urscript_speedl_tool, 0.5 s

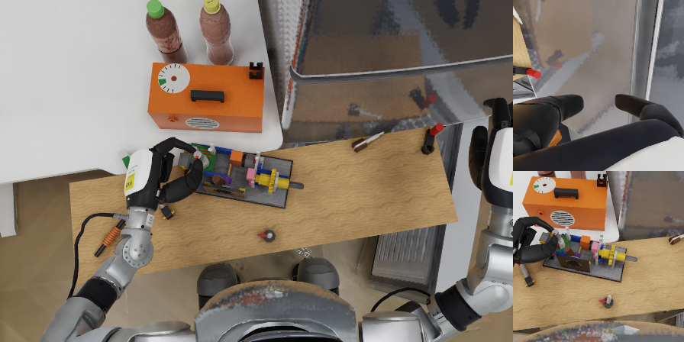R 374 610 220, 1 60 80, -4 -80 60, 36, tips -19 97 190, -19 146 197, -18 100 111, -38 101 108, -57 106 101. L -126 797 203, 83 31 46, -44 -14 89, 14, tips 10 106 186, 12 136 192, 12 102 112, 31 108 109, 49 113 101. Camera 891, 0 98 21, 100 0 0

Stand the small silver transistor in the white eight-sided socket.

speedl(in_tool([0.000, 0.000, 0.000, 0.00, 0.00, 0.00]), a=5) # right
rq_move(156) # right
set_thumb([0.000, 0.000, 0.000]) # right
set_index([0.000, 0.000, 0.000]) # right
set_middle([0.000, 0.000, 0.000]) # right
set_ring([0.000, 0.000, 0.000]) # right
set_little([0.000, 0.000, 0.000]) # right
speedl(in_tool([0.006, -0.002, 0.002, -0.03, 0.02, 0.03]), a=5) # left
rq_move(255) # left
set_thumb([0.000, 0.000, 0.000]) # left
set_index([0.000, 0.000, 0.000]) # left
set_middle([0.000, 0.000, 0.000]) # left
set_ring([0.000, 0.000, 0.000]) # left
set_little([0.000, 0.000, 0.000]) # left
